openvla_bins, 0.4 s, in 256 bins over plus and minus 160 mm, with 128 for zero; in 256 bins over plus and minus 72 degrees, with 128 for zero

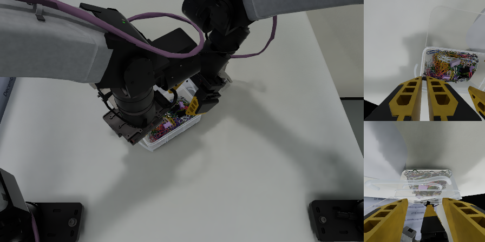R 0 -47 548, -51 66 55, 58 74 -35, 61. L -78 15 507, -6 37 93, 72 -63 30, 8. Camera 513, 0 -48 -88

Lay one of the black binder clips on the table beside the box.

121 117 105 128 122 127 71 108 101 110 134 148 140 3
